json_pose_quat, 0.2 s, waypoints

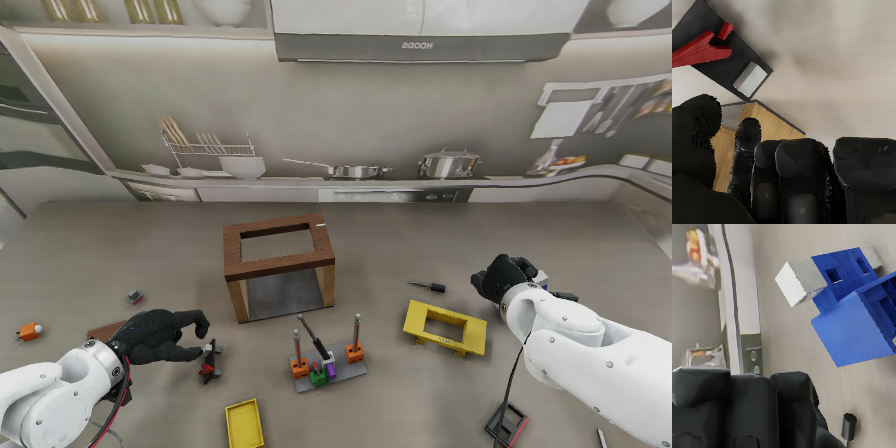R 545 -336 110, 29 -57 -77, -94 -33 -10, 66, tips -43 -110 182, -38 -195 184, -15 -132 119, 0 -126 108, 13 -127 98. L 439 238 64, 5 -81 -59, 98 16 -13, 20, tips -8 141 187, -8 170 181, -9 142 118, 2 139 106, 16 129 87. Camera 96 -6 694, 72 1 -69, 3 -100 1
{"right": {"position": [0.545, -0.336, 0.110], "rotation": [0.152, 0.759, -0.557, 0.300], "gripper": 0.066, "thumb": [-0.043, -0.110, 0.182], "index": [-0.038, -0.195, 0.184], "middle": [-0.015, -0.132, 0.119], "ring": [0.000, -0.126, 0.108], "little": [0.013, -0.127, 0.098]}, "left": {"position": [0.439, 0.238, 0.064], "rotation": [0.305, 0.555, 0.697, -0.335], "gripper": 0.020, "thumb": [-0.008, 0.141, 0.187], "index": [-0.008, 0.170, 0.181], "middle": [-0.009, 0.142, 0.118], "ring": [0.002, 0.139, 0.106], "little": [0.016, 0.129, 0.087]}}

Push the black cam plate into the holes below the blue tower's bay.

{"right": {"position": [0.546, -0.344, 0.108], "rotation": [0.161, 0.760, -0.549, 0.309], "gripper": 0.068}, "left": {"position": [0.445, 0.240, 0.061], "rotation": [0.309, 0.547, 0.702, -0.337], "gripper": 0.022, "thumb": [-0.007, 0.141, 0.187], "index": [-0.008, 0.169, 0.181]}}
